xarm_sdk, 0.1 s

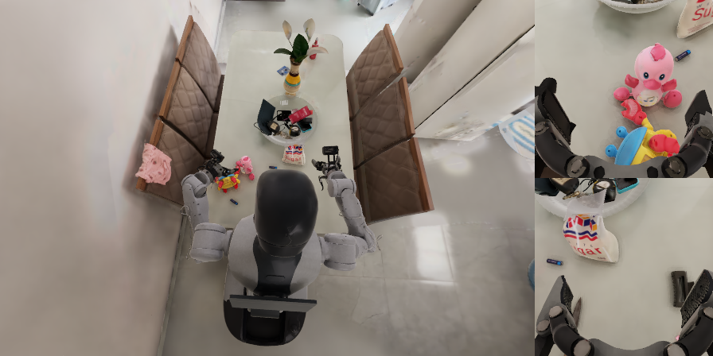R 453 -241 253, 81 13 -58, 15 -99 -2, 121. L 440 257 180, 74 -55 -38, -60 -80 -1, 121. Camera -35 37 1272, 34 1 -94, 6 -100 2
right.set_servo_cartesian([452.9, -240.7, 253.4, -177.7, -54.7, 6.6])
right.set_gripper_position(850)
left.set_servo_cartesian([439.6, 256.6, 180.3, -178.9, -67.8, -37.7])
left.set_gripper_position(850)

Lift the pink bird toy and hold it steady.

left.set_servo_cartesian([431.8, 225.2, 147.5, -180.1, -65.1, -44.4])
